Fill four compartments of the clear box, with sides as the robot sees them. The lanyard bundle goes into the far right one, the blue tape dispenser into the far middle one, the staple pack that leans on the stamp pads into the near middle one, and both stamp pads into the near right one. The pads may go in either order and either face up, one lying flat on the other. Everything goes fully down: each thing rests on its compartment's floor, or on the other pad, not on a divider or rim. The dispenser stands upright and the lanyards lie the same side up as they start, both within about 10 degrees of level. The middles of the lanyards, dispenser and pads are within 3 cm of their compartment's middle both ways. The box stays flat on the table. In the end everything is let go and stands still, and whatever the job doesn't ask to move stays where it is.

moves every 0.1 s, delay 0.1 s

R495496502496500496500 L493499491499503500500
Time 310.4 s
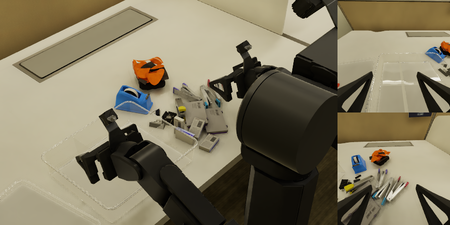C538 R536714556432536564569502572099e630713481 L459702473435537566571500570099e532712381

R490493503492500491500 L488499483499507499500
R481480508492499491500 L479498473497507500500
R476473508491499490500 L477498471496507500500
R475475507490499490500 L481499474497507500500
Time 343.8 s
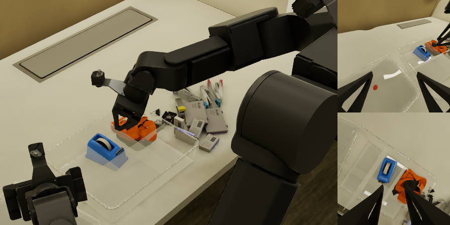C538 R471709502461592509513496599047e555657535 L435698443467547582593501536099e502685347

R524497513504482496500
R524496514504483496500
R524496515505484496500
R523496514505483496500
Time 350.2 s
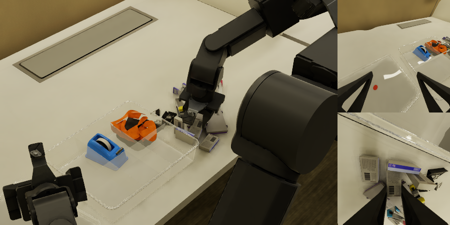C538 R518730522492600503409491540029e578642555 L435698443467547582593501536099e502685347

R500500499500500500489
R500500499500500500489
R501491501
R502482504
R501471505
R498461509
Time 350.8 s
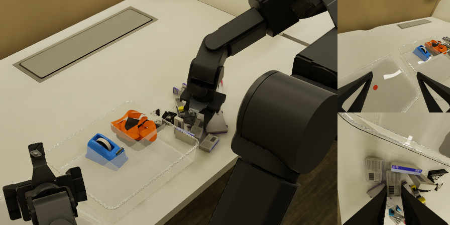C538 R519727520494600502408493539029e578640555 L435698443467547582593501536099e502685347

R500459511
R500459509
R495461500499502502490
R489464494499503502490
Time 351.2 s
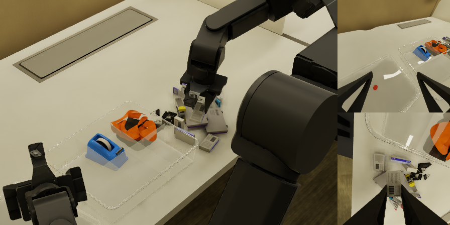C538 R519714521495600502408494540029e579632556 L435698443467547582593501536099e502685347

R482477485498504503490e492497497
R475488476497504503490e483506492
R474495468495504502490
R476501469496504501490
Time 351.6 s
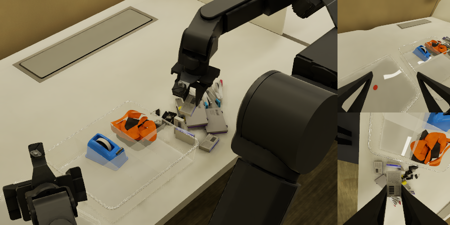C538 R512706514492600500411493545029e576630555 L435698443467547582593501536099e502685347

R477500474496506501490
R475499474496506501490
R475499473496506501490
R475499472496506501490
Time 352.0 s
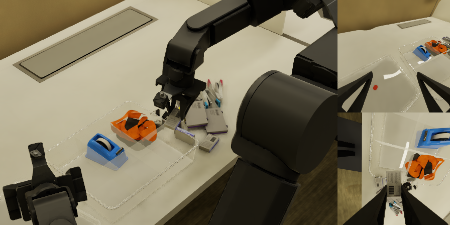C538 R503707502491599496415495552029e566634550 L435698443467547582593501536099e502685347

R475499472496506501490e476503483
R475499472496506501490e476502482
R475499474497505501490
R476500475496506500490
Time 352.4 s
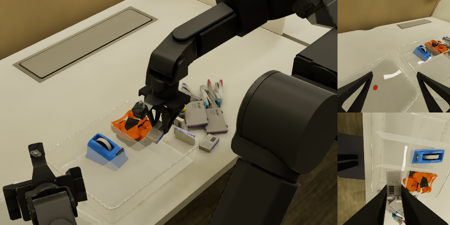C538 R493706490489599491419496558029e556636543 L435698443467547582593501536099e502685347

R485501486497504500490
R486502487497504501490
R484502489497506501490
R483502484497504501490
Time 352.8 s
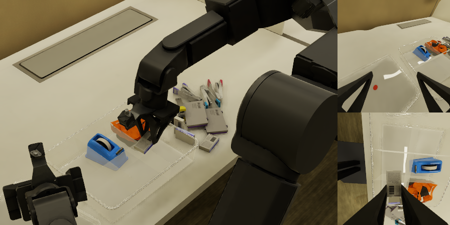C538 R487708484488599489422498563029e551638537 L435698443467547582593501536099e502685347

R487501484497503501490
R491500492498503500490
R494504499e496499496
R495507500e497500497
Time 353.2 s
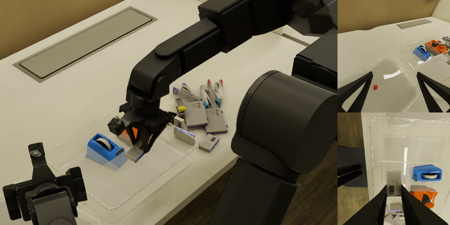C538 R483709478487598486424499565029e547640533 L435698443467547582593501536099e502685347

R497507502
R497507501
R498508501
R499510500
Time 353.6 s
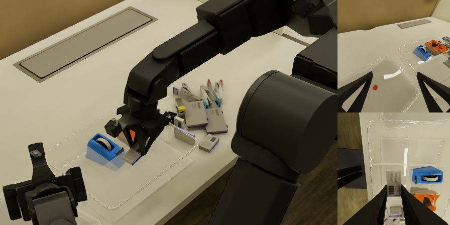C538 R482711477487598486425500566029e546640532 L435698443467547582593501536099e502685347

R499509500
R499505501
R499502502
R499501502
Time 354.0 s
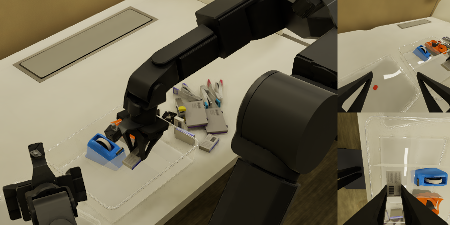C538 R482713477487598486425500566029e546642531 L435698443467547582593501536099e502685347

R499501502
R499501502
R499501502
hold
hold
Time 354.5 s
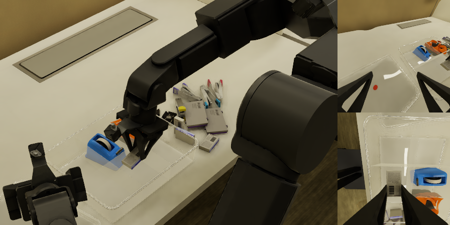C538 R481713477487598486425500566029e546642531 L435698443467547582593501536099e502685347

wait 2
R501506501
R502512502
R504520502
R503524502
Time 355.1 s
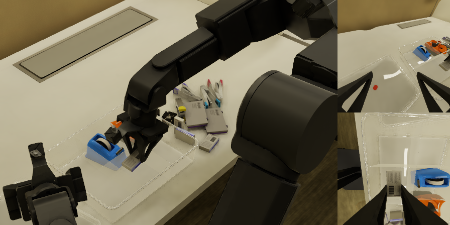C538 R481716477486598486425499566029e546643531 L435698443467547582593501536099e502685347

R501524502
R500520501
R500515500e501513496
R500511500e502512497
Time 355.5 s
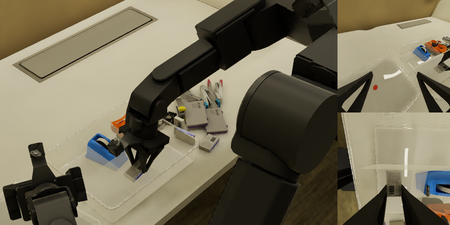C538 R482725478487598486425499566029e546648529 L435698443467547582593501536099e502685347

R500510498
R497505500
R496503500
R498505499
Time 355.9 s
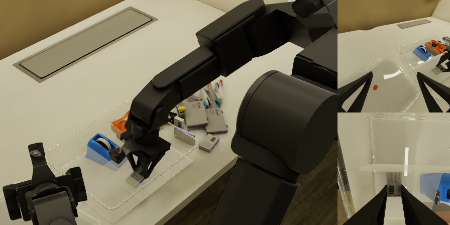C538 R483729478488598487425500566029e546651528 L435698443467547582593501536099e502685347

R500507498
R500505498
R499502499
hold
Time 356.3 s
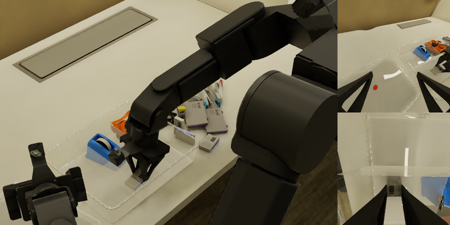C538 R482731478487598486425500567029e546653527 L435698443467547582593501536099e502685347

hold
hold
R499500500500500500514
R500500500500500500513
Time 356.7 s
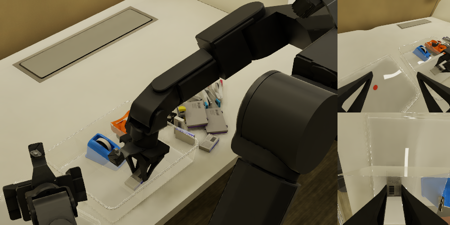C538 R482731478487598486425500566030e546653527 L435698443467547582593501536099e502685347

R500500500500500500510
hold
hold
hold
